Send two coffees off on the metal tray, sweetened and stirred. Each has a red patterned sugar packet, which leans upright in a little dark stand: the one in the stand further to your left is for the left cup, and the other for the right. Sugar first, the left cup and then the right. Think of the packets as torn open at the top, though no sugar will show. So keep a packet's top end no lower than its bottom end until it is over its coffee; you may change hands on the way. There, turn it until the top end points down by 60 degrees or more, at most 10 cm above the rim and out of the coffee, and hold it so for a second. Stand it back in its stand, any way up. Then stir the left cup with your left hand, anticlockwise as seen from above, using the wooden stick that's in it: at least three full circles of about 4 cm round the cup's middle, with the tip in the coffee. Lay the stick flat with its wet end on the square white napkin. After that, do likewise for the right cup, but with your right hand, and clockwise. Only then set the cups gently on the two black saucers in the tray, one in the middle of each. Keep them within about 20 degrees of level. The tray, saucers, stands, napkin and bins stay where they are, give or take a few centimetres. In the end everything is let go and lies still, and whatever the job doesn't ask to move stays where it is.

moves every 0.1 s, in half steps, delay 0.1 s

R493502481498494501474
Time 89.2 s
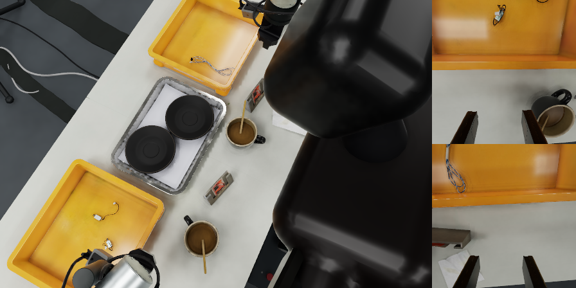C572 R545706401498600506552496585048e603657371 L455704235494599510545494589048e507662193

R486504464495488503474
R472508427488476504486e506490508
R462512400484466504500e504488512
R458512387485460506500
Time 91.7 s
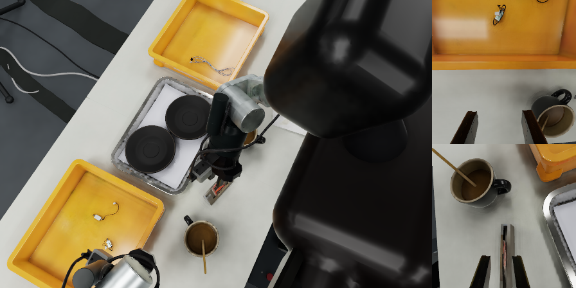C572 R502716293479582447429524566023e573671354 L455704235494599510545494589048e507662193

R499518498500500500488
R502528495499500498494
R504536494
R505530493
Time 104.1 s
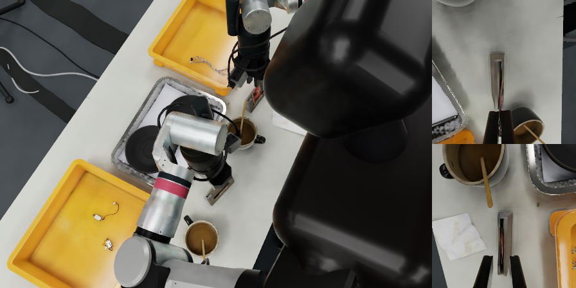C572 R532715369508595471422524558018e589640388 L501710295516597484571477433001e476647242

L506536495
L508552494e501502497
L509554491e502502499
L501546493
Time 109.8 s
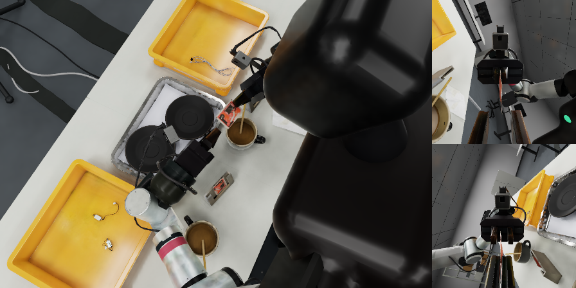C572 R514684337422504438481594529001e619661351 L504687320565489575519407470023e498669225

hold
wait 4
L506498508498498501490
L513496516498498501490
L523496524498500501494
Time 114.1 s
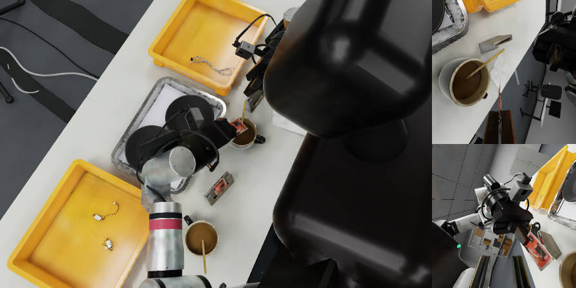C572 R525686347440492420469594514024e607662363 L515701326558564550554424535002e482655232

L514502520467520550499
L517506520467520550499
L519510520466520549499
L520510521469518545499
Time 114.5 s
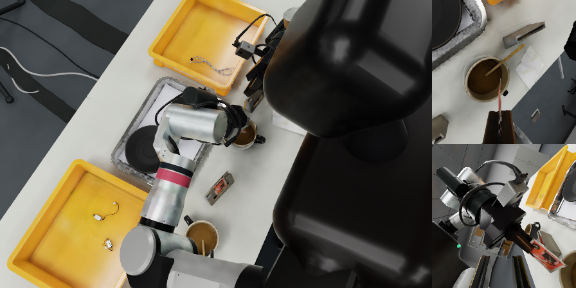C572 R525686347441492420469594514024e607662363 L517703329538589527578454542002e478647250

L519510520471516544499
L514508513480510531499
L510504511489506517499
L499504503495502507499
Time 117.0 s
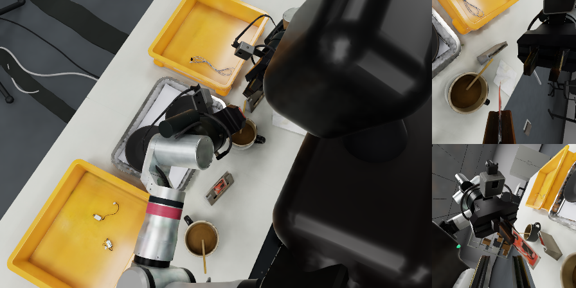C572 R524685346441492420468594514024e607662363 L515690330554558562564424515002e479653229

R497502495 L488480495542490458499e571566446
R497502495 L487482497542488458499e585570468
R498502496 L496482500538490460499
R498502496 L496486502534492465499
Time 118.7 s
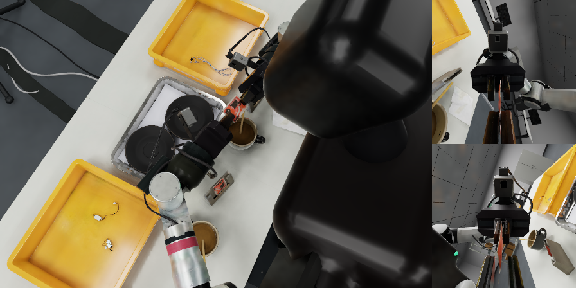C572 R519685338439487422466594511009e606665358 L512685329560508580532406485002e498668220

hold
hold
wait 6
L502498499500502500525
L502498499500502500525
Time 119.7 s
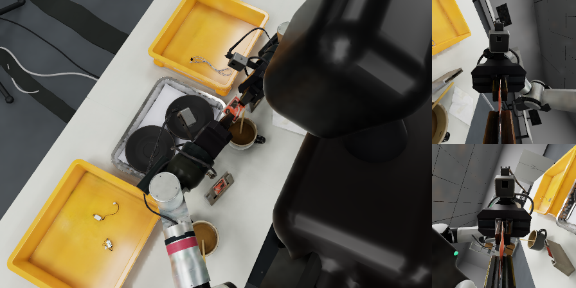C572 R518685338439487422466593512002e606665358 L513684329560508580531406485008e498668220

L500500500500500500518
hold
hold
hold
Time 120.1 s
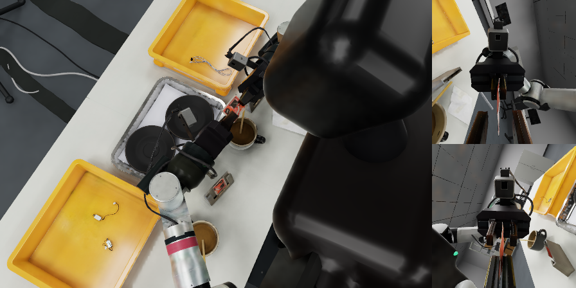C572 R518685338439487422466593512002e606665358 L513684329560508580531406485026e498668220

hold
R504502503 L497500499
R508502507 L496500497
R518504527513498498499 L486502482499500503500
R527506544523496497499 L477502464497500504500
R530508554543490496499 L471516434489496514500
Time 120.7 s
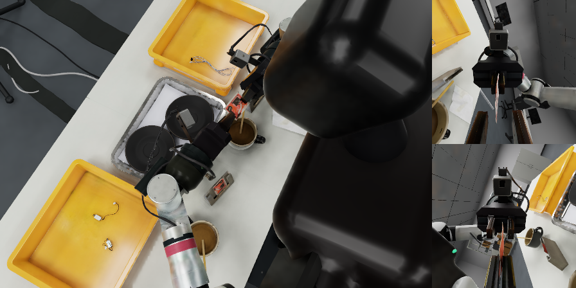C572 R522686343440494420467592519002e608662362 L510684326560509580533407486026e496666215

R531510556556484496499 L471526414482496527500
R525510557563480495499 L473540395474496536500
R521512550563478495499 L477544388468496543500
R518514545562474493499e496456545 L480546382465500545500
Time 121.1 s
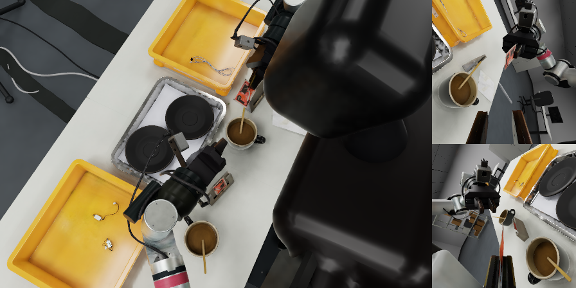C572 R527689353451532419465578552002e610652372 L504691306551537578556417503026e494657199

R516518544562472493499e489460539 L484544380465502545500e498426413
R511518539558468495499 L485542378462506544500e505426426
R511522535556464491499 L486538377463508541500
R511528530554460488499 L485534378462512540500
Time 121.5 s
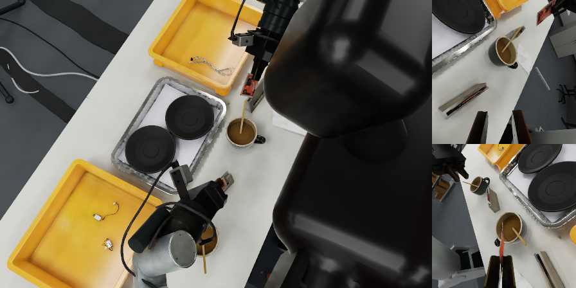C572 R530694362472568432455553572002e606644381 L500699282536570562579442519026e492641183

R510530529552460487499 L486532377459514539500
R508532525549458486499 L485528379459516539500
R506536521548454484499 L488528376459518539500
R503538519545454482499 L491526377459520534500
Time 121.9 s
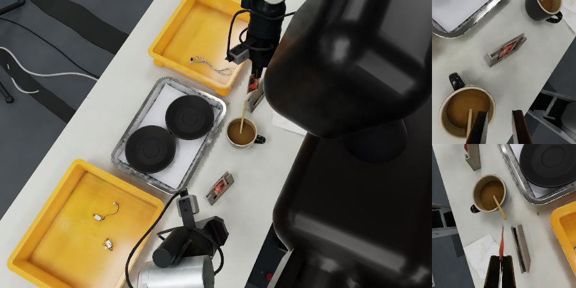C572 R532702367498591458437532571002e597639387 L496705257516592535594475522026e492626175

R504540516543456478499 L494524379458520533500
R501534511532464484499 L494518404466516526500e515480486
R498526505523472488499 L498512427475514517500
R501514502512486492499 L501506462488508508500
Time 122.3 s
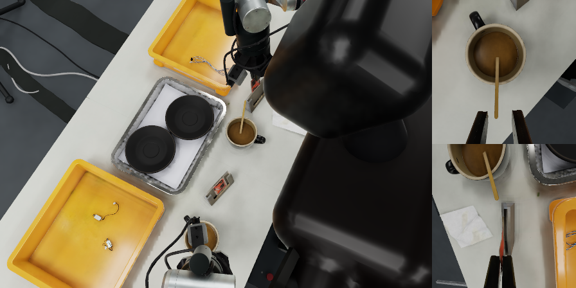C572 R533710371518597484423524559002e586640389 L494709237500599510599499513026e493620172

R498502496e489492505 L504502487
Re496488506
hold
hold
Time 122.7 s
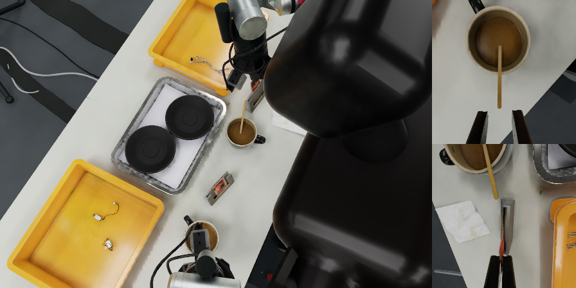C572 R533710370519597485422524558002e583640389 L495709235499600509599500512026e494619172

hold
R502508499
R504514498
R506530495
R508544494
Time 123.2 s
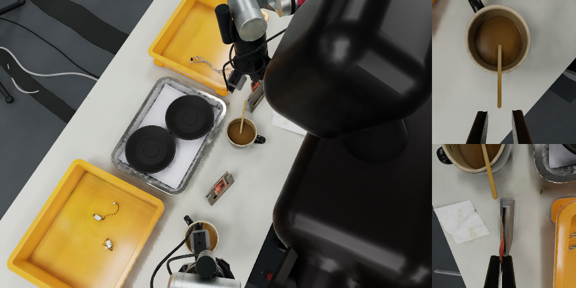C572 R533713370519597486422524558002e583640388 L495709235499600509599500512026e494619172

R510550493e497510495
R508550494e495510494
R507538496
R506530495
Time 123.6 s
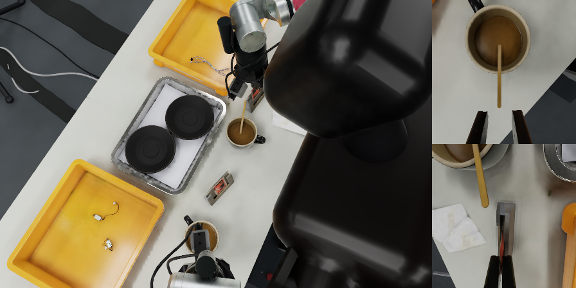C572 R535722369519597486423524558002e583643387 L495709235499600509599500512026e494619172

R504520495
R503512496
R501504497499500498514
R502502499499500498513
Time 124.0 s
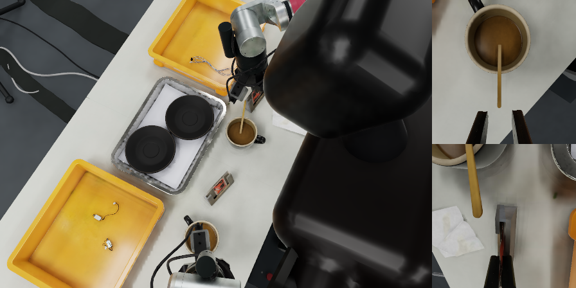C572 R536725369520597485423525559005e583644386 L495709235499600509599500512026e494619172

R499500498498500501509
hold
hold
hold
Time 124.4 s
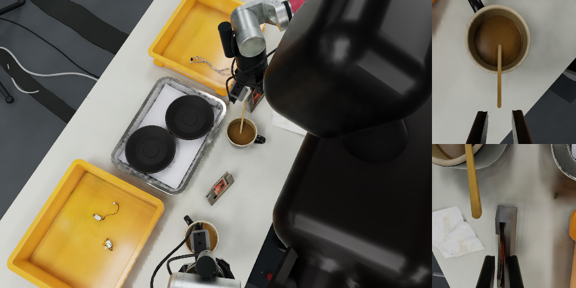C572 R535725369520597485423525559014e583644386 L495709235499600509599500512026e494619172

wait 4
L500512500500500500490
L499522503500500500490
L499536507500498500494
L497544511
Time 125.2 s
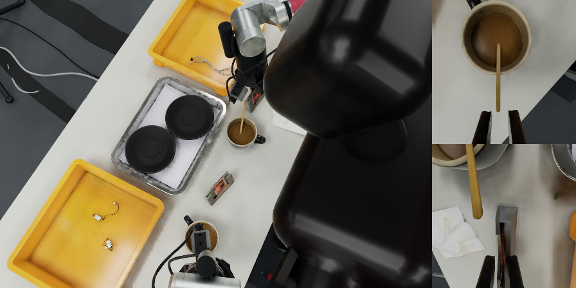C572 R535725369520597485423525558014e583644386 L495714235499600508599500512017e495623172

L497536508
L498524505
L497512504500500500484
L497502504500500500484
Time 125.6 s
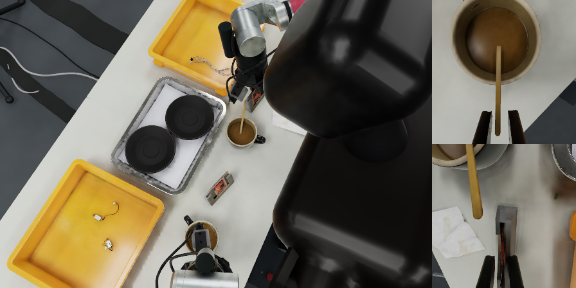C572 R535725369520597485423525558014e583644386 L495719236500600508599499512006e497629172

L497500504500500500495
hold
hold
hold
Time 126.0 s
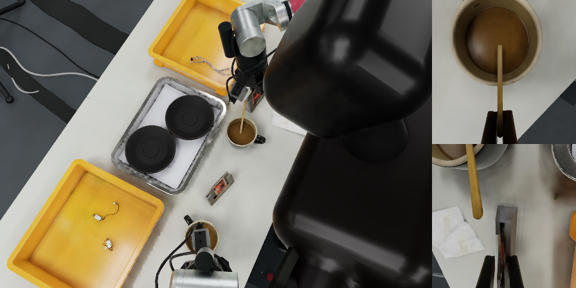C572 R535725369520597485423525558014e583644386 L495719236500600508599499512004e497630173

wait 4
R497488504 L502494499498496501497
R496476505 L504488498497492499497
R480454508511488503500 L518476513487466496497
R466438508517478507500 L530466523476442492497
R448436504529464512512 L530462550476430488497
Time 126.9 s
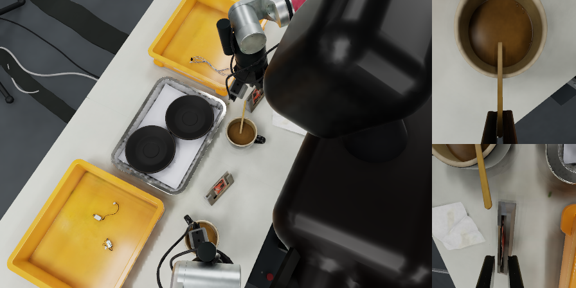C572 R532717370519598492418520553014e580642387 L499715237503600496593499537004e496638178

R442440501540454513512 L524464555474424484497
R443458480539450511507 L510468563478424480497
R448474468539450507500e420496489 L501470558479424477497e464534575
R467494467529464503500e432492490 L488474551483424475497e463506550
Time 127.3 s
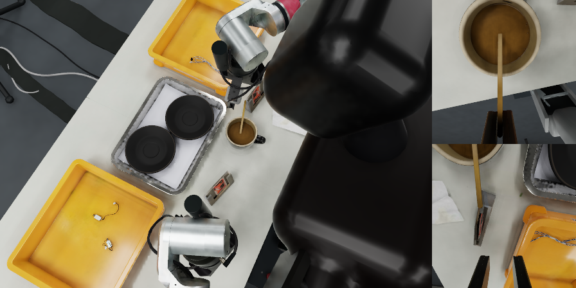C572 R522708368509596525403503526026e571640387 L504708247525596485556498582004e493653192

R482502473521474502500 L478476545486426473497
R494504488512488501500 L473480532493428472497
R495500491 L472484524494432471497e489482488
R496498502e483470511 L489492497496454479497e491468469
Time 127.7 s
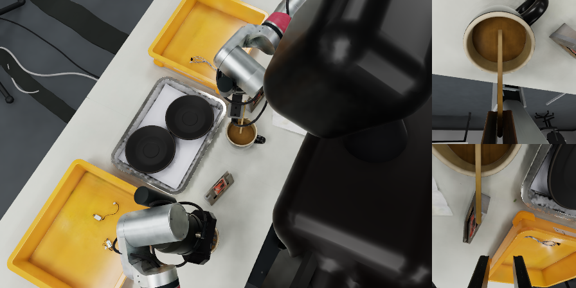C572 R520709365505594535401500515026e563640386 L500704255551586498506498600004e490653196

Re480464513 L502496474498478492497
R496496506 L530500476498490496497
L545500486e503476471
L543500509e486480494
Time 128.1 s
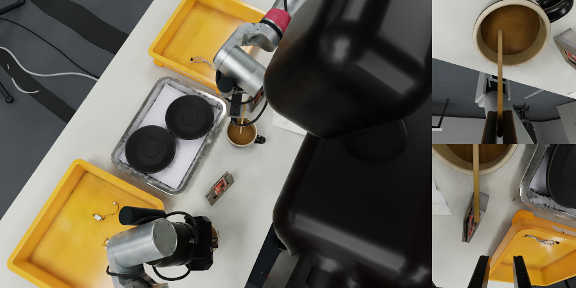C572 R520708365505593535401499515026e561636387 L504703252554584504496498600004e490650192

Re484468508 L533502526
Re482464509 L507500544
R498496505 L489498548
L465498533e462482531
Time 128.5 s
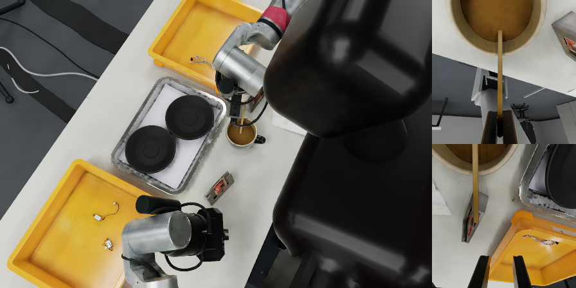C572 R520708365504593535401499515026e559633387 L507703259554584503496499600004e487648194

L454500515e460468518
Re487474505 L450500485
Re485472506 L461500468
L486500455
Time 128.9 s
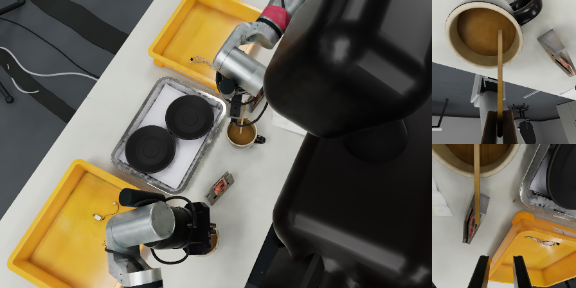C572 R520708365505593535401499515026e558631388 L498703258554584503497499600004e483644195

L508502451e507462456
L534502465e507470465
L545502477
Re488478504 L546500506
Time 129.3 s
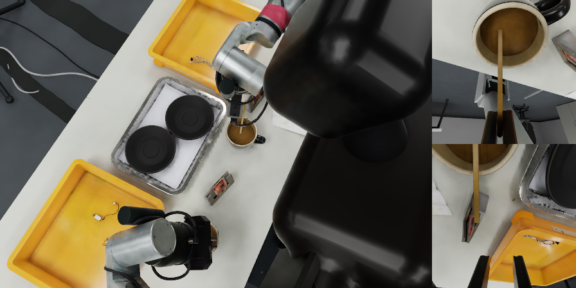C572 R520708365505593535401499515026e557630388 L504703252554584503496499600004e484641190

Re488478504 L536500526
L513500543
L492500547
L468500534
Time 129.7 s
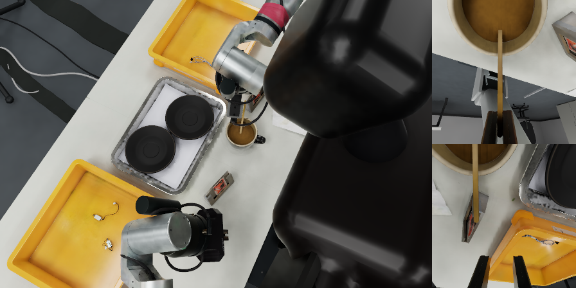C572 R520708365505593535401499515026e556628388 L508703258554584502496499600004e484643193

L454500519
L453500492
Re492482502 L461498473e489468483
Re489482501 L484500456e498464465
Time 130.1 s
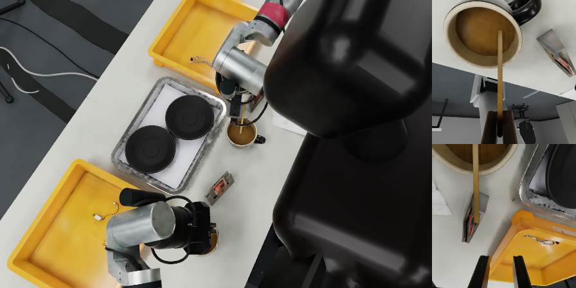C572 R520709364505594535401500515026e556627388 L499703259554584503497499600004e481642195

L504500451
L530500462
L545500477
L545502504
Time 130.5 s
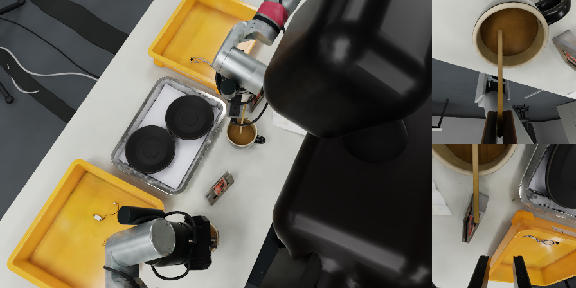C572 R520708365505593535401499515026e555626388 L503703252554584503496499600004e482639191

L540502525
L517500543
L493498548
Re494488501 L469500536
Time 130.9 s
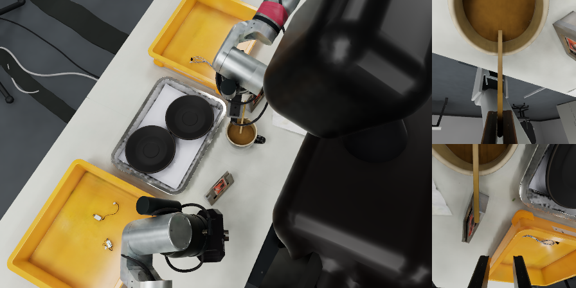C572 R520708365505593535401499515026e554625388 L507703259554584503496499600004e482642193

Re494486501 L456500520
L454500494
L459498476
L481500458
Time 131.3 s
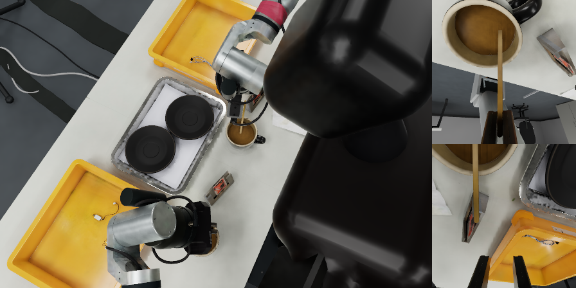C572 R520708365505593535401499515026e554624388 L499703259554584503497498600004e481641195

L503500449
L529500460
L541502475
L544502502
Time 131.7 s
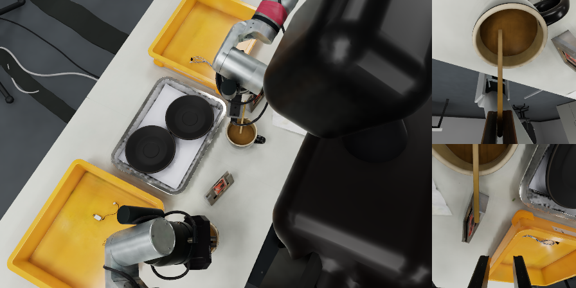C572 R520708365505593535401499515026e554624388 L503703252554584503497499600004e482639190

L540500520
L512500528
L481500521
L470500511
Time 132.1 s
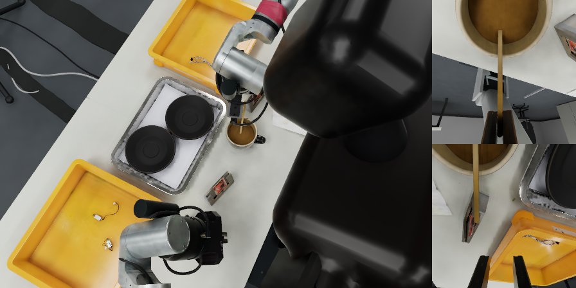C572 R520708365505593535401499515026e553624388 L506703256554584503496499600004e483641192

L471498504
Re496490500 L482498500
Re496490500 L494500501
hold
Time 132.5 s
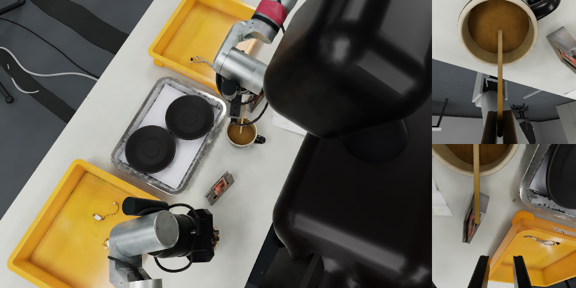C572 R520708365505593535401499515026e553623388 L502703256554584503496499600004e482640193

hold
hold
L500484500
L502468499
L508444503501502502497
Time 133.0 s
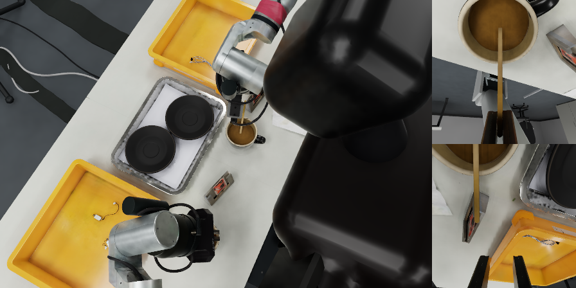C572 R520708365505593535401499515026e553623388 L503700256554584503496499600004e481639193

L514426506504504503497
L531440520521520505497
L546464533534534510497
L566494549545544513497
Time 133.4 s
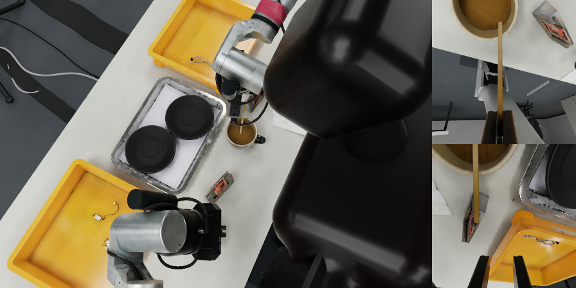C572 R520708365505593535401499515026e553623388 L509689260551586507510486598004e480638193

L576516560552554514497
L582530564553558516497
L578536565552556518497
L578542568550556519497
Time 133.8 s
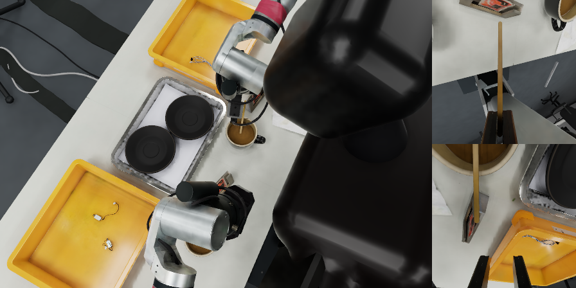C572 R520708365505593535401499515026e553623388 L521693272545587519547459578004e483646198

L575546572549556522497
L570550576547556526497
L567554578546556528497
L564556586546556533497
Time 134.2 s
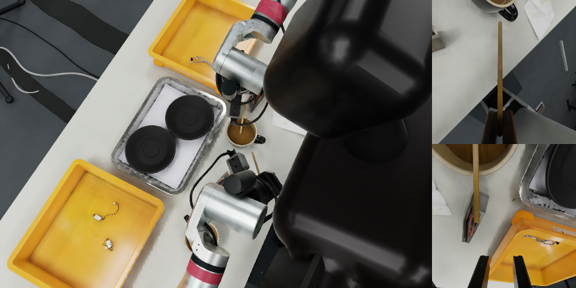C572 R520708365505593535401499515026e553623388 L537706290539585535584452526004e490660210

L562556590542556534497e541548567
L560556595541556537497e541542576
L559556598541552540497
L560554600535546538497
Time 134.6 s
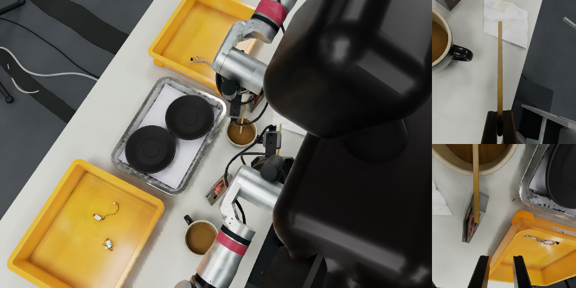C572 R520708365505593535401499515026e553623388 L548718310531582547595478476004e498668225

L564550600531540534497
L559552584520526521497
L554556567507514510497
L532554540503506505497
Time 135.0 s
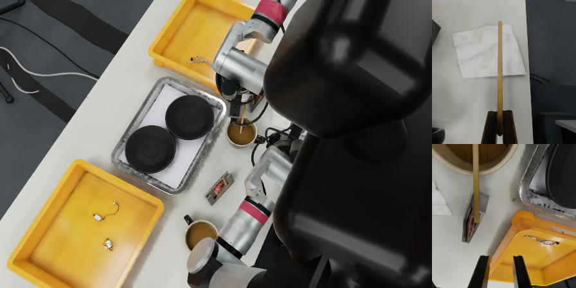C572 R520708365505593535401499515026e553623388 L559728327527580553590498456004e505672239

L516546519
L504536503
L504520500
L504508500499500498514
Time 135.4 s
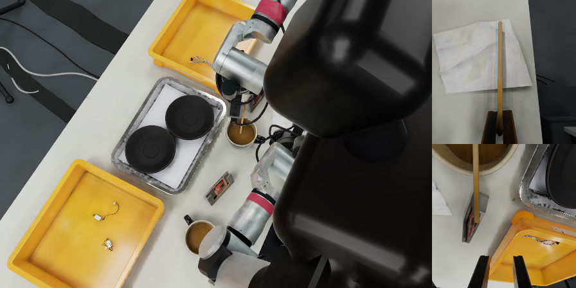C572 R520708365505593535401499515026e553623388 L561737331527580554589501455004e510673244

L504502498499500498513
L502498499502500499509
L502500499
hold
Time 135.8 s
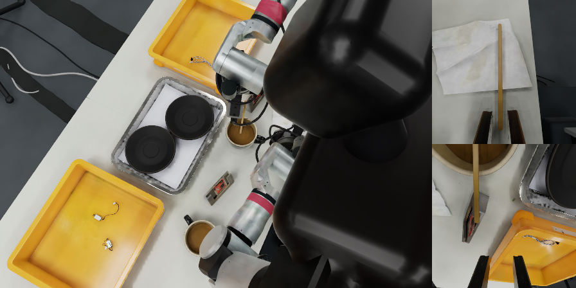C572 R520708365505593535401499515026e553623388 L562737331527579554589501455015e510673244

hold
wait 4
R500500500500500500492 L497488495
R500500500500500500492 L495474491
R501502497 L487454480
